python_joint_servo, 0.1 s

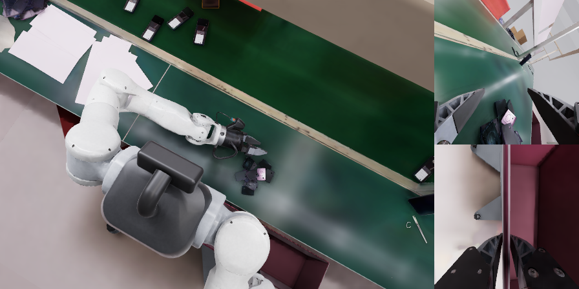R joints 5 80 -64 -111 -66 -27 29, -134 -345 -74, 3 13 -99, 100 0 3, 11. L joints 42 -57 15 -99 -106 -10 -3, 293 -161 71, 26 -92 -30, -42 -39 82, 80. Camera 60 -103 1126, 15 9 -98, 49 -87 0
right.servo_j([0.086, 1.392, -1.116, -1.931, -1.151, -0.466, 0.501])
right.gripper.move(0.011)
left.servo_j([0.725, -0.999, 0.260, -1.719, -1.857, -0.183, -0.061])
left.gripper.move(0.080)

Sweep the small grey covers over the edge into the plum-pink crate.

right.servo_j([0.137, 1.372, -1.117, -1.976, -1.109, -0.442, 0.591])
right.gripper.move(0.000)
left.servo_j([0.809, -1.030, 0.234, -1.671, -1.806, -0.205, -0.065])
